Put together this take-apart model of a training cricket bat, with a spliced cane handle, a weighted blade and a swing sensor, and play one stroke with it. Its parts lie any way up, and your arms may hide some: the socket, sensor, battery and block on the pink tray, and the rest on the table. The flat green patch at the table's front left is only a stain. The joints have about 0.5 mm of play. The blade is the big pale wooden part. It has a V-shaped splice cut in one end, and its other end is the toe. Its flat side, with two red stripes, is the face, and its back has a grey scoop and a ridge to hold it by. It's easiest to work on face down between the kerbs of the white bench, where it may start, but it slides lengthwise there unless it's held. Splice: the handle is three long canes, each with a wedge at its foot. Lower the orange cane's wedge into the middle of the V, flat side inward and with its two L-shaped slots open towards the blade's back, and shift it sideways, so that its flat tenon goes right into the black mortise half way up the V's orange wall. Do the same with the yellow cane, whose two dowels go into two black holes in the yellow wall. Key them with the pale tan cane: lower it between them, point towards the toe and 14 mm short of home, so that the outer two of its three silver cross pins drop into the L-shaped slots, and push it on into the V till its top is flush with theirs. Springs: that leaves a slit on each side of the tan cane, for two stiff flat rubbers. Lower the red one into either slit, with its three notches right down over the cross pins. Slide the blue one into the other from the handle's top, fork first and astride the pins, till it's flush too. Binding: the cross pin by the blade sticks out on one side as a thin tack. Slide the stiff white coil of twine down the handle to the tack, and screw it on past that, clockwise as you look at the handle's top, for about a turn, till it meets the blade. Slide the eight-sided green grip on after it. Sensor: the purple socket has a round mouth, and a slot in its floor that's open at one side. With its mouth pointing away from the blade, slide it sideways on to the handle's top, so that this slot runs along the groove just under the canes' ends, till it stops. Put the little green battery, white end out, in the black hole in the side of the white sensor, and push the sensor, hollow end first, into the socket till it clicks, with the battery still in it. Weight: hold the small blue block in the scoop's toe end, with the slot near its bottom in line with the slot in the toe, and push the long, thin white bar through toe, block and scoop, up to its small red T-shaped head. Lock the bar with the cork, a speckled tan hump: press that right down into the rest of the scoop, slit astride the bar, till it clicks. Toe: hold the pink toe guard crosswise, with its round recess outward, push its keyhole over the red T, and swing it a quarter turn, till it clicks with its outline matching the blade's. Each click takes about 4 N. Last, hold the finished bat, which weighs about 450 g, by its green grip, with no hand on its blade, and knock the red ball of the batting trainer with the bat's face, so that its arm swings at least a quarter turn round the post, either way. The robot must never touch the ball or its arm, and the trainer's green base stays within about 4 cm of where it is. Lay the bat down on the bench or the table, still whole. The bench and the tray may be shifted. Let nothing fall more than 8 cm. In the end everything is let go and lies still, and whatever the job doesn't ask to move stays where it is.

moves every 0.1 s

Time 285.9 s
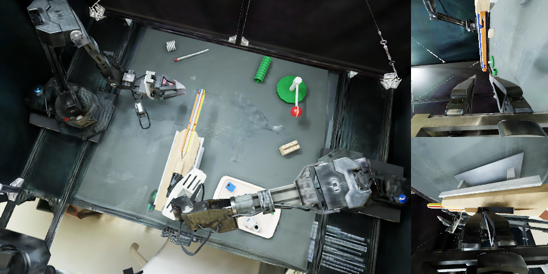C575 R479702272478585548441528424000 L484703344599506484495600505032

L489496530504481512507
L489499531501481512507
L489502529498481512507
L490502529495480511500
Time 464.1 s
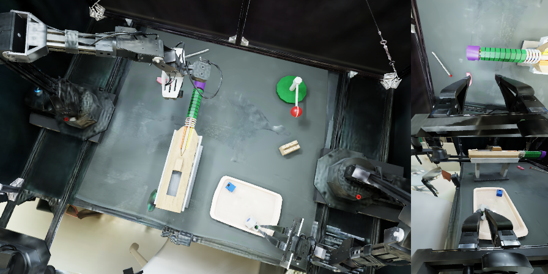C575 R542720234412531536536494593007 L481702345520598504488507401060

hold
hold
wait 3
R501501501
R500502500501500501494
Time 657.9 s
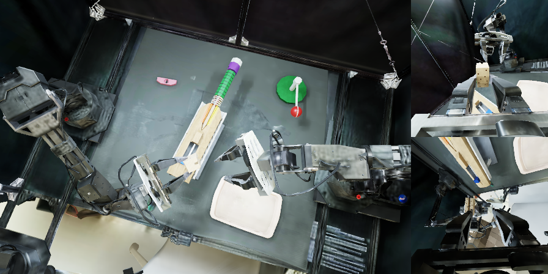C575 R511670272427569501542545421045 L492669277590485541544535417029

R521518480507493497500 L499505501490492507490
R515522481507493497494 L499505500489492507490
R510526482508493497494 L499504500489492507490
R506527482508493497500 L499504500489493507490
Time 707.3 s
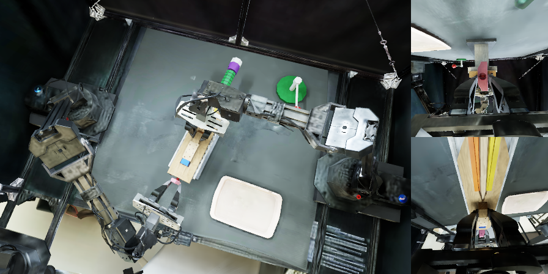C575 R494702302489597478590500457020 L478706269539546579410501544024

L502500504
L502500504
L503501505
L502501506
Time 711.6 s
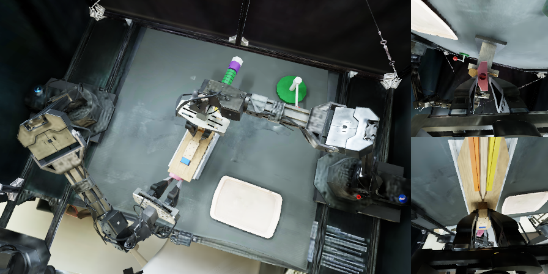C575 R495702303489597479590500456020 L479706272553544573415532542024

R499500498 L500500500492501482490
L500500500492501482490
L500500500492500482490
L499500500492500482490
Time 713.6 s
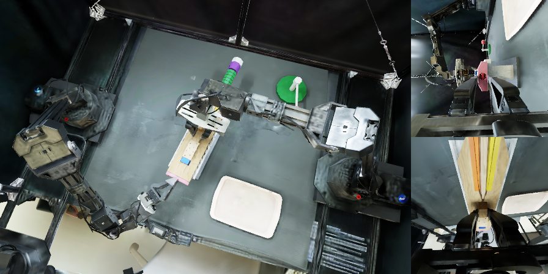C575 R495701303489597479590501456020 L480705271581501558499600499024

L498506501499499492490
L498506501500499494490
L499506502501499497490
L499506502
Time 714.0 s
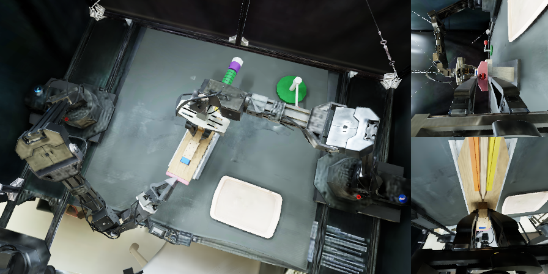C575 R495701303489597479590501456020 L480705271581497558505600497024

L499506502
L499506502
L499507502
L499506502
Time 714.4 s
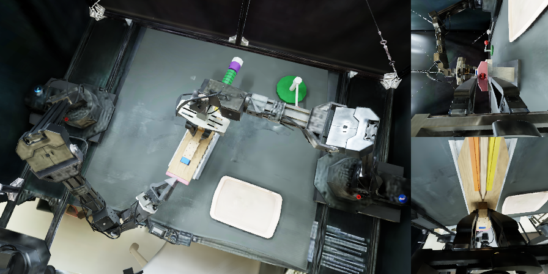C575 R495701303489597479590501456020 L480705271582496558506600498024

L499506502
L499506502
L499506502
L499506502
L499505502
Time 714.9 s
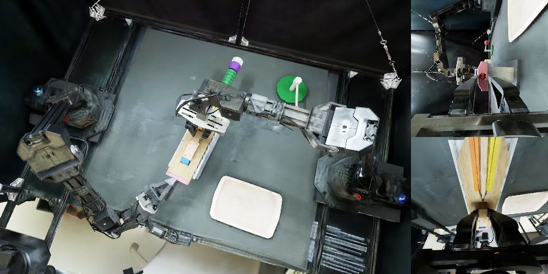C575 R495702303489597479590500456020 L480705271581496558506600498024

L499503502
L500502501
hold
L499502501500499502490
L499501501501499503490
L499502500502499504490
L499502500502500505490
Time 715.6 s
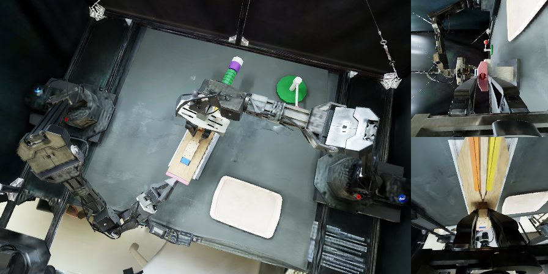C575 R495702303489597479590500456020 L480706271581496558505600500024

L499501500501500503490
hold
hold
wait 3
L499500500500500502518
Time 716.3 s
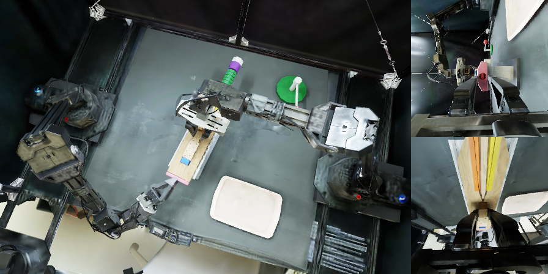C575 R495702303489597479590500456020 L480706271581497558503600501025

L499500500500500502518
R500500500500500500517 L499499500499500501515
R502500505500501500517 L499497497
R503500507500501500511 L498496495
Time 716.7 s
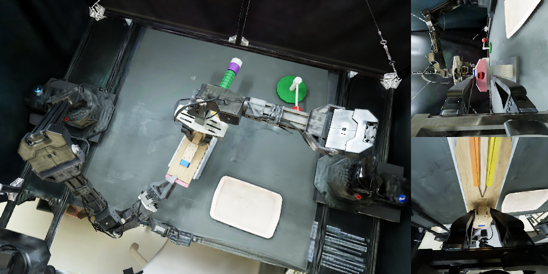C575 R493702299489597477591501458034 L480707273580499560502600500041

R504500512 L498496495
R505500514501503499500 L498496495
R505501515502503499500 L498496495
R505501515502503499500 L499497496
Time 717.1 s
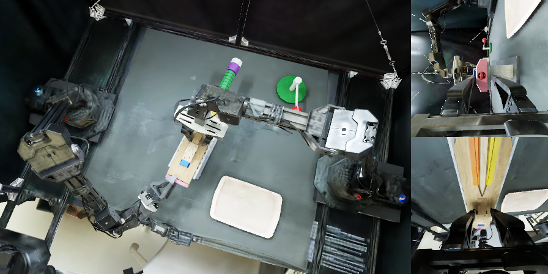C575 R493702298489597477591500459035 L480706273580499560502600500041

R504500515502503499500 L492497491
R504500514501503499500 L485496487
R504492514501503499500 L479494483
R505485514501503499500 L478493483
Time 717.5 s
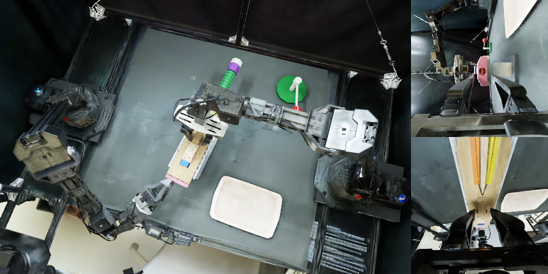C575 R493699299490597477591500459035 L475706270581498559502600500041

R508481522500503500500 L473485491500503500500
R512481530499504501500 L469477498500505500500
R513482534499504501500 L469476502500506500500
R517484544499505502500 L469477504500506500500
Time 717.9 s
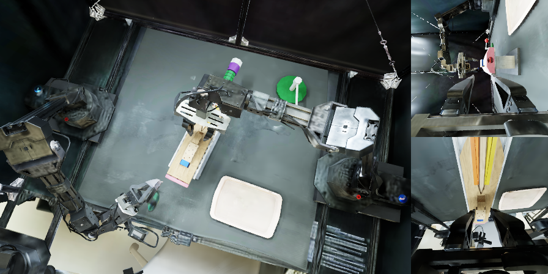C575 R496695303489596474592499460035 L465698270584499555501600500041

R520486549498504502500 L468476507500506500500
R521488548498504502500 L470477507500505499500
R522492550497505502508 L470477507500505499505
R523497552497504502508 L471477509500505500505
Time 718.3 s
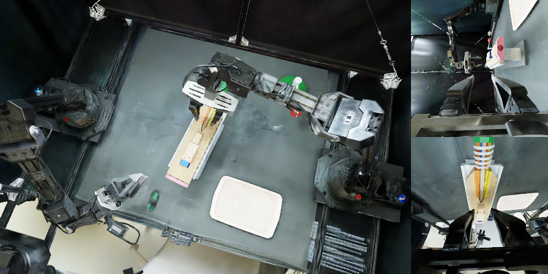C575 R500692313487595470592500460040 L457690273586499550502600499044

R523501552497504502505 L472478509500506500500
R525505553496505501506 L474478509501506500509
R525508553496505501505 L475478510502506500509
R525507551496504501500 L476478511502506500505
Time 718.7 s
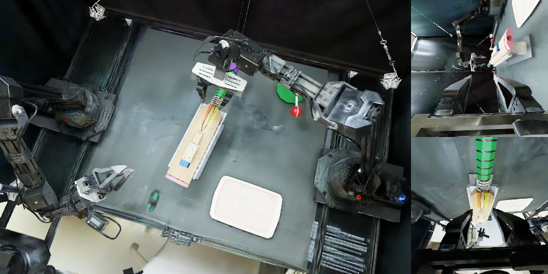C575 R505692327483592466592502460046 L448682277590499544502600498054

R525507550496504501506 L477480511502506500509
R524507546496504500506 L479482509502505500508
R523507542497504500500 L482485507502504500505
R520506536497504500500 L485488505502504500500
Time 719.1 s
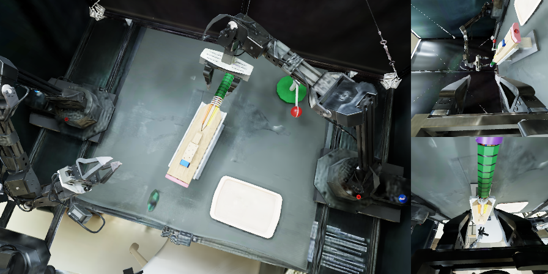C575 R510693337481591462591502460052 L442675281592499540502600498061

R518504530498504500500 L488491504502503500500
R516508525499504500500 L492496501
R514510522499503499500 L496499499
R514511521499504499500 L497501498
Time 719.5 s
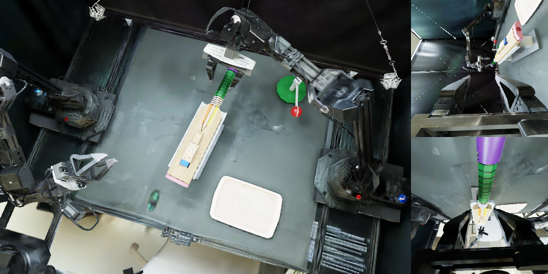C575 R512695341481590460592502460052 L440673282592499538502600498061

R512508517499504499500 L498501497
R512508515500504499500 L498502497
R511510513500504499500 L498502497
R511512512500504499500 L498502497
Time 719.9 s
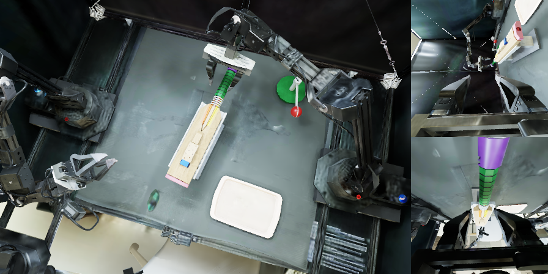C575 R512697342480589460591502459052 L440673282592499538502600498061

R511512510499503498500 L498502497
R511510510499503498500 L498502497
R511508510499503498500 L498501498
R512508511499503498500 L499502498
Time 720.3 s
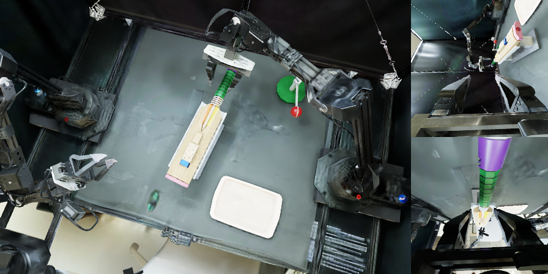C575 R511698342480589460591502459052 L439673282593499538502600498061

R512507511499503498500 L499501498
R512507511499504498500 L500501499
R511507510499503498500
R512506510500503498500
R512506510500503498500
R512505511500504498500
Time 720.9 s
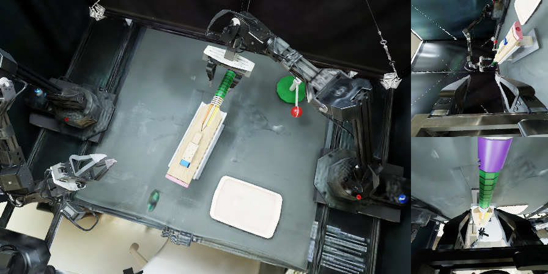C575 R512698342480589460591502459052 L439673281593499538502600499061

R511504511500503499500
R511503511500503499500
R512503511500503498500
R512503511500504498500
R512504511500504498500
R512503511500504498500
R512503511499503498500
R512502511500503498500
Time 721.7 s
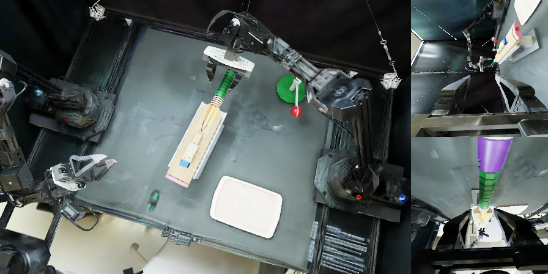C575 R512699342480589460591502459052 L439673281593498538502600500061

R511503512500504498500
R511503512500504499500
R511503512500504499500
R511503512500504499500
R511503511500503498500
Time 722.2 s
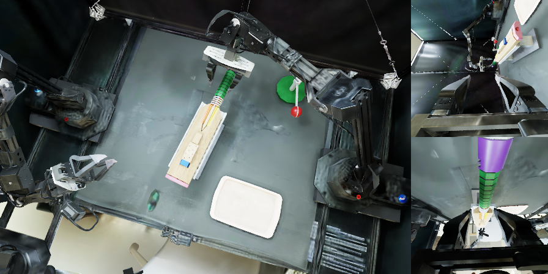C575 R512699342480589460591502459052 L439673281593498538502600500061

R512503511500503498500
R512503512500503498500
R511503512500504499500
R511503512500504499500
R511505511500503498500
R512509509500503498500
R513511509500503498500
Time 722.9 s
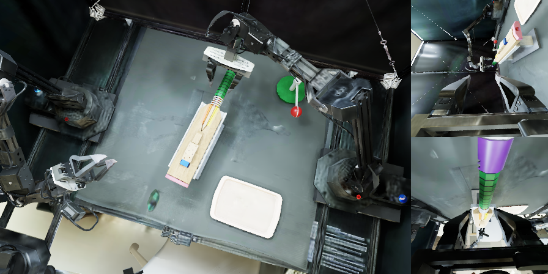C575 R512700342480589460591502459052 L439673281593498538502600500061

R513509510500503498500
R512504510500503498500
R512502510500503499500
R511502511500503499500
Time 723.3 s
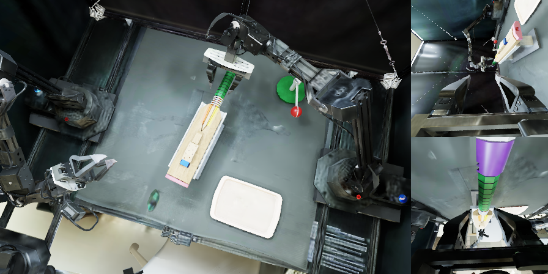C575 R512701341480589459591502459052 L439673281593498538502600500061

R512503511500503498500
R512501511500503498500
R511502511501503499500
R511501511501504499500
R511502511500503499500
R511501511500503498500
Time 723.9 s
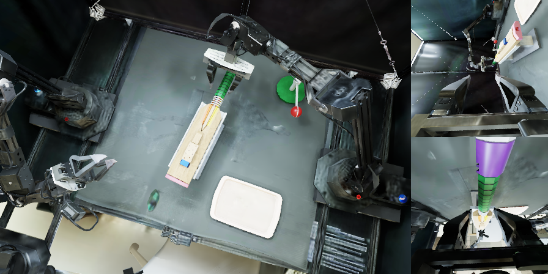C575 R512702341480589459591501459052 L439673281593498538502600500061

R511500511501503499500
R511500512501503499500
R510500512501503499500
R511500511500503499500
R511500511501503499500
R511500512501503499500
R511501512501503499500
R511500511500503499500
R511500511501503499500
R511500511501503499500
R511501511501503499500
R511500511500503499500
R511500511500503498500
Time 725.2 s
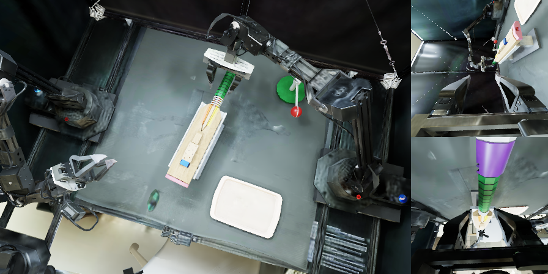C575 R512702341480589459591502459052 L439673281593498538502600500061

R511500511501503499500
R511500512501503499500
R511500511501503499500
R511500511500503499500
R511500511500503499500
R513505512501504498500
R515509512501505498500
R516513512501505498500
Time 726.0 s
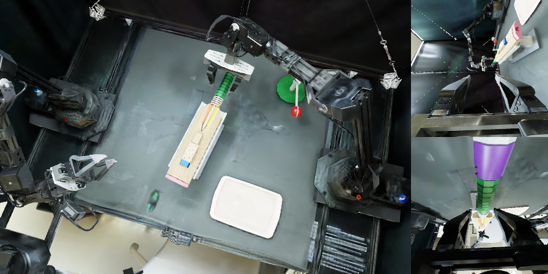C575 R512704341481589459591501458052 L439673281593498538502600500061

R516512512501505498500
R515506512501504498500
R513504511501504499500
R513505510501504499500
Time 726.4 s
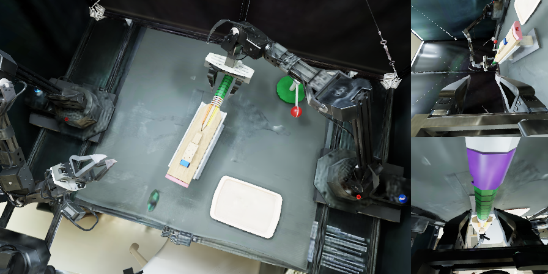C575 R513707341481589460590500457052 L439673281593498538502600500061

R512503510501504499500
R512502509501503499500
R511503508501503499500
R511503508501503499500
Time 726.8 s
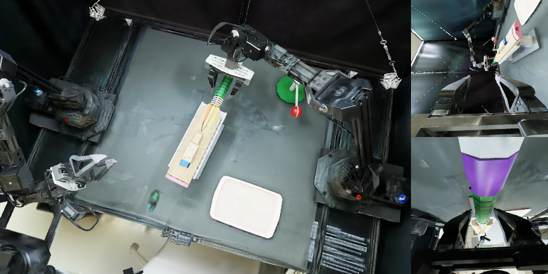C575 R513710341481590460590499456052 L439673281593498538502600500061

R510502508501503500500
R510500509
R511499509
R511497509
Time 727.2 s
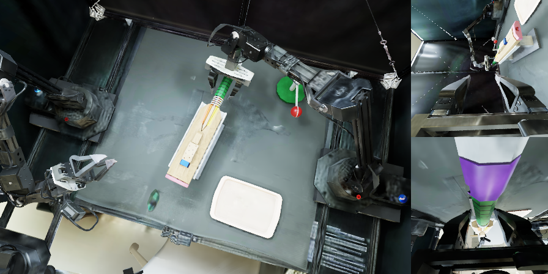C575 R513711341481590460590500456052 L439673281593498538502600500061

R511497509
R510496509
R510497509
R510497509
R510497509
R510497509
R510497509
R509497508
R508498508
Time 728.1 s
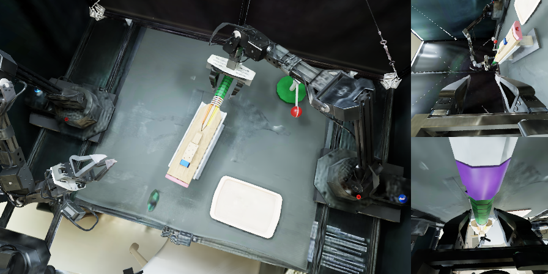C575 R514710341480590460590500455052 L439673281593498538502600500061

R506499506
R504500504
R503501503
R503501503
R503500503
R503500503
R503500503
R503500503
R503501503
R503500503
R503500503
R503500503
R503500503
R501500502
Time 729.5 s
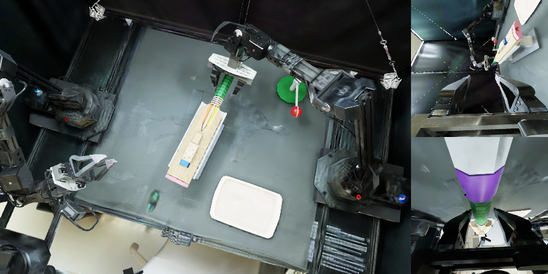C575 R515710342480590461589500455052 L439673281593498538502600500061

R499499500500500500500
R497500497500499500494
R495500496500499501494
R494500495500498501492
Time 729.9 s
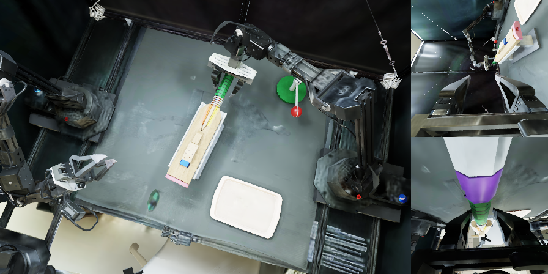C575 R515710342480590461589500455046 L439673281593498538502600500061

R494500494500498501495
R494500494
R495500495
R495500495
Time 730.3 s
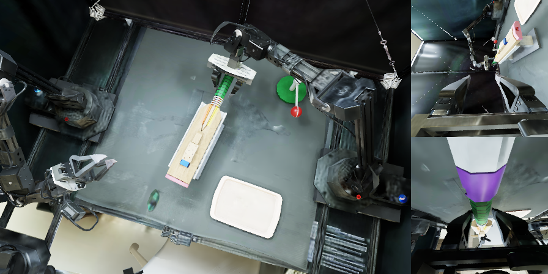C575 R515710342480590461589500455043 L439673281593498538502600500061

R496500496
R496500496
R496500496
R496500496
R496500496
R496500496
R496500497
R497500498
hold
